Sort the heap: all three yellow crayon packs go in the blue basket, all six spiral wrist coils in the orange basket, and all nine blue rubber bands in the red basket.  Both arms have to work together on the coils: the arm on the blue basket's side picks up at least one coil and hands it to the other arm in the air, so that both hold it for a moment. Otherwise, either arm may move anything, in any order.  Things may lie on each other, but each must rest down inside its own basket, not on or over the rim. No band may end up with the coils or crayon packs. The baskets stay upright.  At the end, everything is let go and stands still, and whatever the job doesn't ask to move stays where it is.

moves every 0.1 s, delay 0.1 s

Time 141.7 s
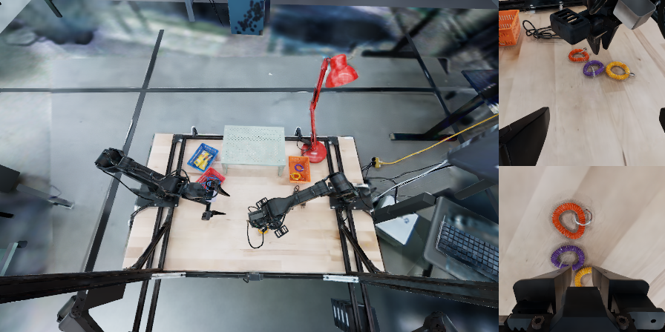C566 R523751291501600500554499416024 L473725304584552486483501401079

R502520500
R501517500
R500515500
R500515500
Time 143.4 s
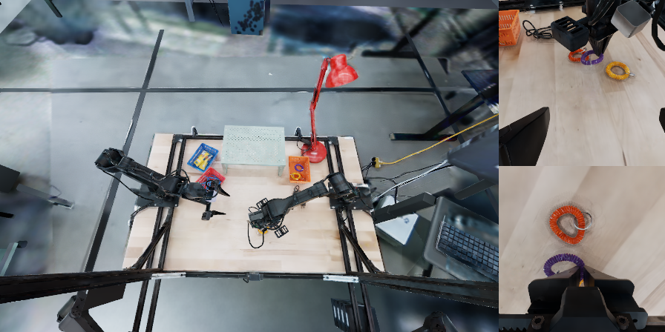C566 R524752291502600500554499416003 L473725304584552486483501401079

R499468500
R499483500
R499493500
hold
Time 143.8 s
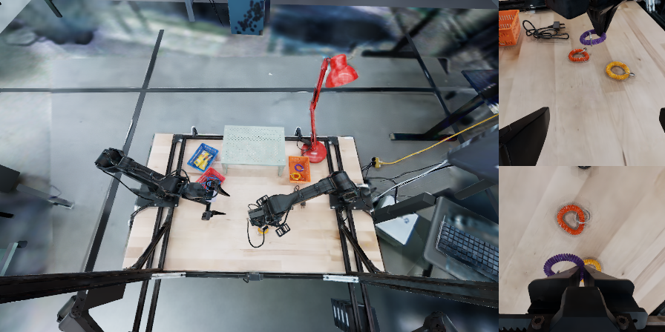C566 R523741291502600500554499416003 L473725304584552486483501401079

hold
R509498509500499500498
R520498517
R534499529500498500498
R542498536500497500498
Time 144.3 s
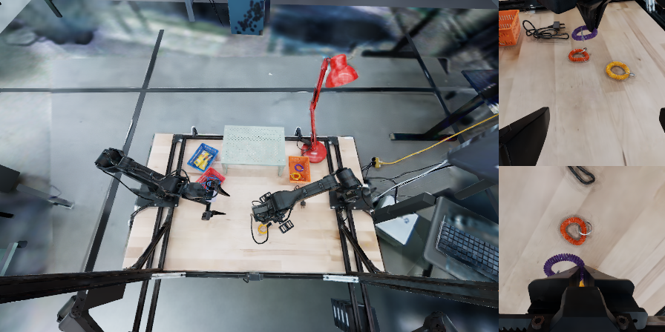C566 R529741296502600500555499416003 L473725304584552486483501401079

R547498540500496500498
R548497540501496500498
R549497540501497500498
R549497541500497500498
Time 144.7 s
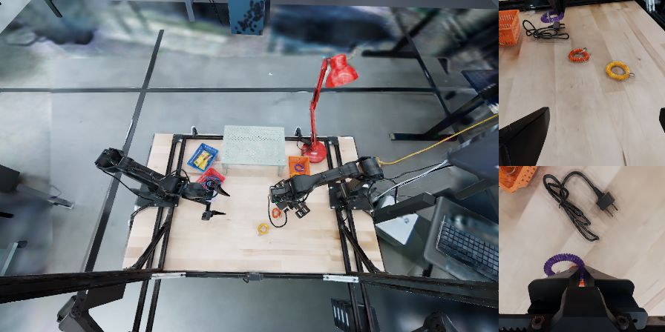C566 R548739312502600500559499419003 L473725304584552486483501401079

R547497543500496500498
R546497544500496500498
R535498550500496500498
R525499556500497500498
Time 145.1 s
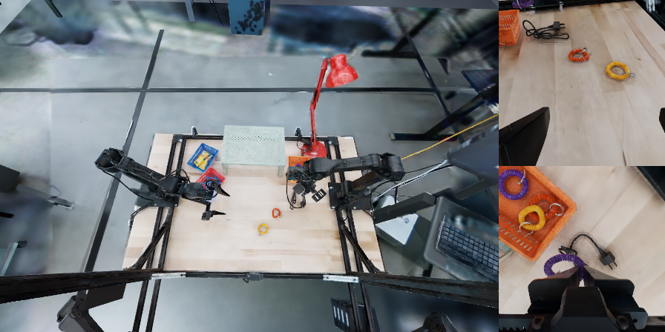C566 R566737330502600500562498422003 L473725304584552486483501401079

R509501561501497500498
R499502562501497500498
R491508558501497500498
R490514552500497500498
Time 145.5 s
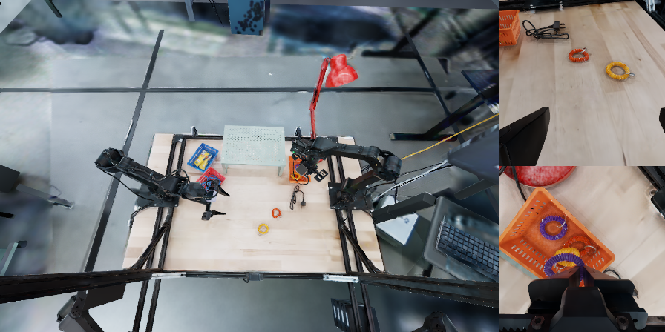C566 R569738353502600499566498425003 L473725304584552486483501401079

R493529530
R497540512
R499539501
R499530501
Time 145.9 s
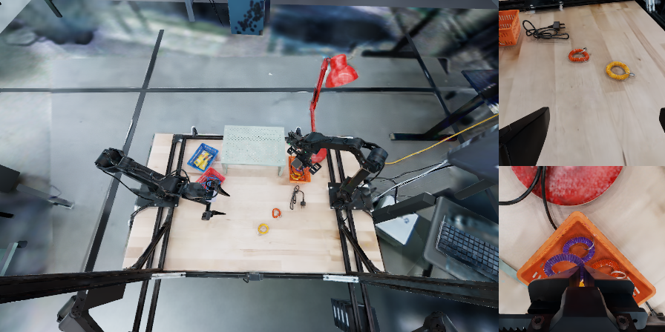C566 R567751364502600499567498426003 L473725304584552486483501401079

R499516500500500501515
R500506500500500501515
R500501500500500500511
hold
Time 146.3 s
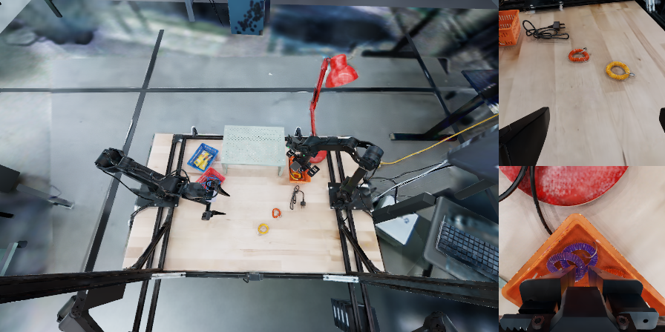C566 R567757364502600499567498426017 L473725304584552486483501401079

hold
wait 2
R500483500
R500467500
R502456488500503500511
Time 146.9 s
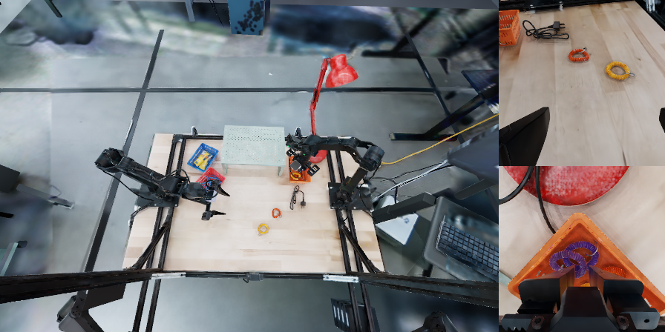C566 R567750364502600499567498426017 L473725304584552486483501401079

R505455475500506500511
R508471455500511500507
R510488441500515500500
R502498434500516500500
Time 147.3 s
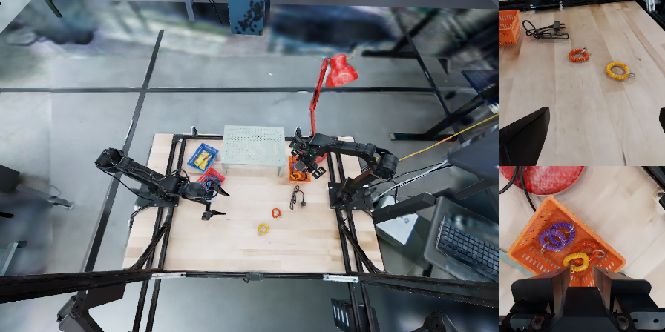C566 R569738351502600500559498419027 L473725304584552486483501401079

R494498434500515500500
R478501440499520500500
R465503446499525501500
R454504452500525501500
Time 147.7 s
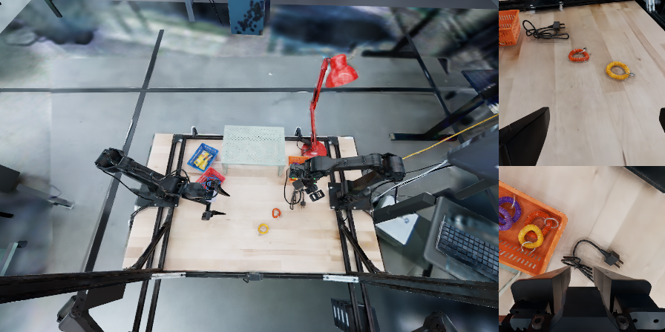C566 R564738327503600500537499407027 L473725304584552486483501401079

R450504456500523501500
R449505458500521500500
R449505457499521500500
R448505457499521500500
